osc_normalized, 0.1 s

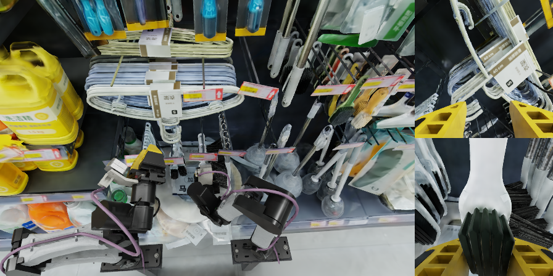R 286 -42 355, 93 2 -35, 5 -100 6, 29. L 181 107 705, 98 -6 19, -19 -57 80, 43. Camera -161 -26 1245, 57 -3 -82, -6 -100 0

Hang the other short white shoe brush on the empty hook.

[0.046, 0.006, -0.004, 0.007, -0.065, 0.037, 1.00, 0.000, 0.000, 0.000, 0.000, 0.000, 0.000, 0.08]
